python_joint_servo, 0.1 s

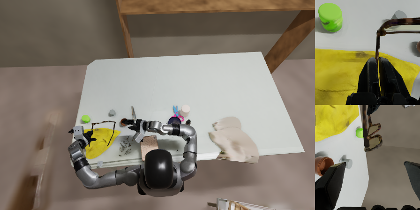R joints -90 -25 58 -10 -6 12 30, 253 179 168, 20 93 -31, 8 30 95, 72. L joints 55 92 66 23 -83 45 -42, 244 402 95, 78 -15 -61, 0 -97 25, 3. Camera -90 7 1048, 47 0 -88, -2 -100 -1
right.servo_j([-1.562, -0.442, 1.005, -0.171, -0.101, 0.217, 0.526])
right.gripper.move(0.072)
left.servo_j([0.957, 1.610, 1.160, 0.409, -1.455, 0.784, -0.731])
left.gripper.move(0.003)

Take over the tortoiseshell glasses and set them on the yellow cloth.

right.servo_j([-1.523, -0.550, 0.945, -0.196, -0.055, 0.121, 0.557])
right.gripper.move(0.081)
left.servo_j([0.977, 1.536, 1.107, 0.376, -1.361, 0.648, -0.735])
left.gripper.move(0.000)
